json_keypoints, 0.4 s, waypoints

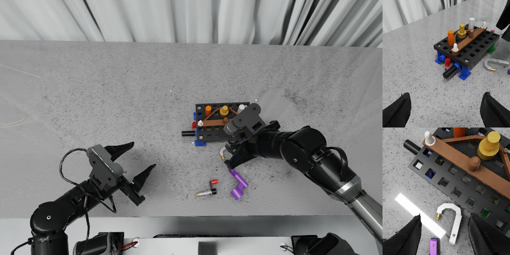R 269 -66 120, 34 39 -85, 67 -74 -8, 44. L 213 177 161, 69 -62 -37, -69 -73 -5, 69. Camera 61 52 740, 37 0 -93, 2 -100 0
{"right": {"points": [228.6, -113.0, 222.2, 247.9, -42.0, 122.1, 290.7, -89.6, 117.2]}, "left": {"points": [130.1, 251.5, 205.0, 182.1, 144.2, 158.3, 243.4, 209.2, 162.9]}}

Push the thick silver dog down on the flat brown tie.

{"right": {"points": [187.3, -115.2, 224.2, 206.8, -55.7, 114.5, 244.6, -124.7, 112.1]}, "left": {"points": [130.0, 251.2, 205.2, 181.8, 143.7, 158.3, 243.4, 209.0, 163.0]}}
